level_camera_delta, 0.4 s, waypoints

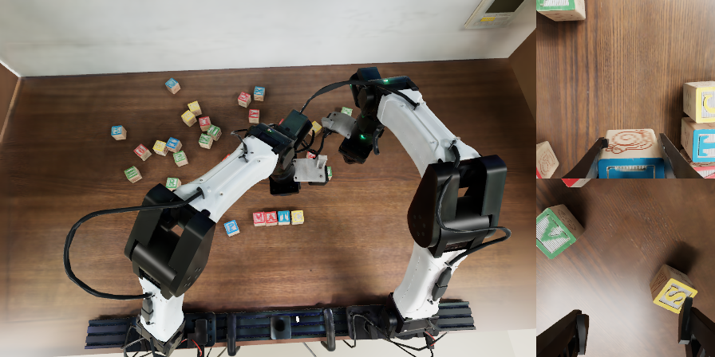R 221 704 346, 1 100 0, 52 0 85, 61. L 55 714 255, 26 96 1, 5 0 -100, 30. Camera 794, 0 93 36, 100 0 0

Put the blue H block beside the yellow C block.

R500500500500500500501 L506507480502498500489
